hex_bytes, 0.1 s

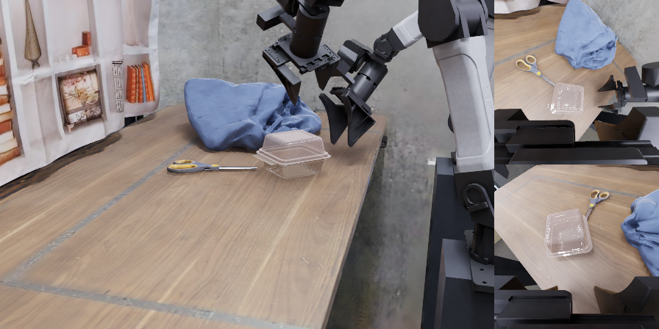R 225 366 1366, -60 70 -38, -37 17 91, 74. L 125 225 1224, -12 77 63, 80 -30 52, 74. Camera 419, 0 30 95, 100 1 0

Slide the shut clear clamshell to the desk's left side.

81182880D81E7F97BE0007C97CE7BD82880B7F3000
